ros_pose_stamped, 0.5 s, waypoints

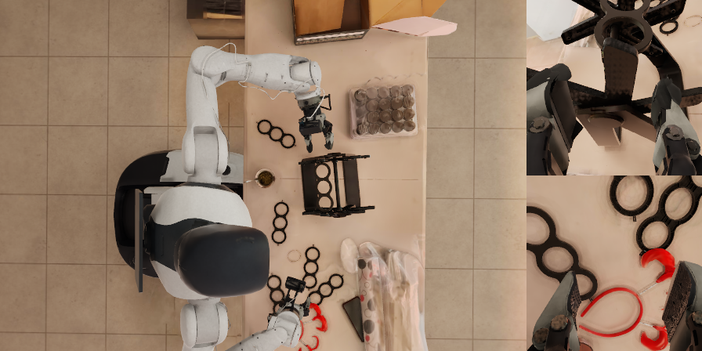R 290 -269 136, 24 22 -95, 95 -25 18, 68. L 351 276 304, 25 -94 -24, -92 -15 -36, 57. Camera 199 180 2010, -2 0 -100, 100 1 -2
right_pose: {position: {x: 0.2896, y: -0.2690, z: 0.1355}, orientation: {x: -0.773, y: -0.612, z: -0.163, w: 0.012}}
right_gripper: {position: 0.0677}
left_pose: {position: {x: 0.3509, y: 0.2759, z: 0.3037}, orientation: {x: 0.521, y: -0.590, z: 0.551, w: 0.276}}
left_gripper: {position: 0.0571}

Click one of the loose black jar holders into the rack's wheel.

right_pose: {position: {x: 0.2152, y: -0.2828, z: 0.0638}, orientation: {x: -0.620, y: -0.784, z: -0.005, w: 0.000}}
right_gripper: {position: 0.0674}
left_pose: {position: {x: 0.3537, y: 0.2728, z: 0.3006}, orientation: {x: 0.497, y: -0.613, z: 0.543, w: 0.288}}
left_gripper: {position: 0.0572}
